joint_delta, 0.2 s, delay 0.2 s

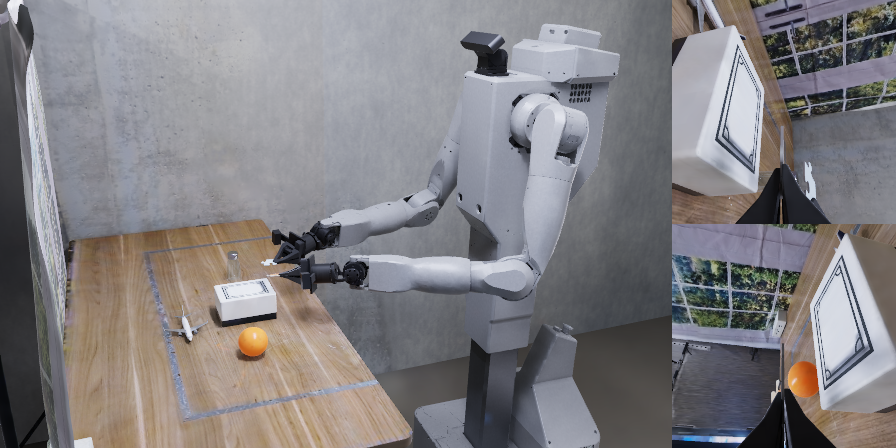R joints -15 -16 23 82 -99 -13 -4, 733 -66 145, 85 52 -11, 1 -23 -97, 1. L joints 17 13 -29 -81 98 3 -5, 733 16 136, 89 -44 -11, 0 -23 97, 1. Torso joints -170. Base. Camera 1098 1688 914, -28 -90 -34, -95 30 0

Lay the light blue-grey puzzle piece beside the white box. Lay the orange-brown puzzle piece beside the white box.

R500492500505503500493499 L500510500494497502492499 B500500500
